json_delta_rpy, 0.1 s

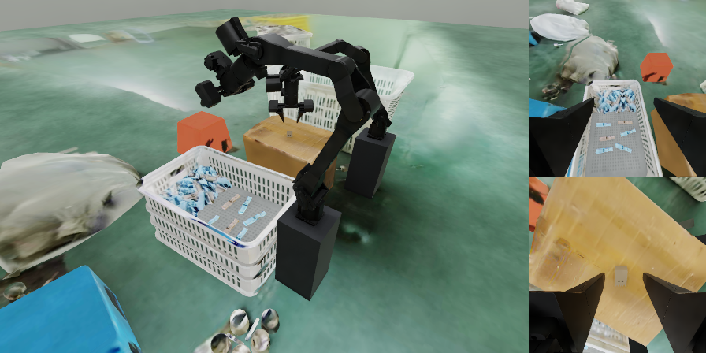R 325 -98 351, 6 -17 -98, -85 -53 4, 54. L 346 313 566, 77 0 -64, 1 -100 2, 86. Camera -222 835 841, 48 -65 -59, -81 -59 0

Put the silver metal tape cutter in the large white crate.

{"right": {"position": {"x": -1.3, "y": -0.4, "z": 1.8}, "grip": 0.65}}
